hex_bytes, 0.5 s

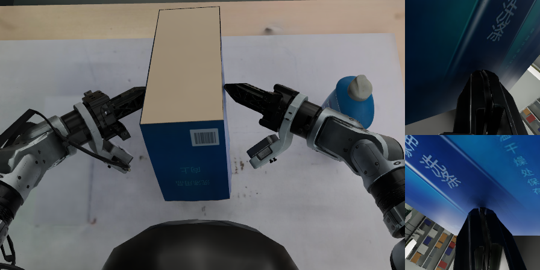R 44 607 294, -84 19 51, -40 -85 -34, 0. L -80 616 292, 81 16 56, -51 66 55, 0. Camera 784, 0 94 34, 100 0 0

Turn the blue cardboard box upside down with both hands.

8107668307F975763CFFF84788B8317ED7499A4FFF
